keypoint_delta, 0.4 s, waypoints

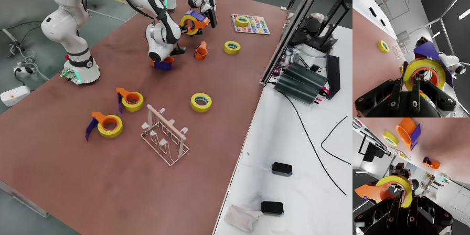R 85 638 1170, 45 2 89, -79 49 38, 29. L 149 658 1165, -42 0 -91, -38 -91 18, 28. Camera 873, 5 80 60, 100 -6 0

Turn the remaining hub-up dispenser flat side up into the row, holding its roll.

R500499501475515513521486490 L498498500487472505512530494
